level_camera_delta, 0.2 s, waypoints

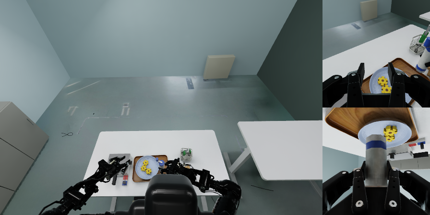R -17 1080 422, -69 55 46, -56 0 -83, 41. L -258 948 418, 53 43 73, 81 0 -58, 44. Camera 1239, -1 72 69, 100 2 0

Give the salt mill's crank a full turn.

R530501490500503500479 L501499500500500500501
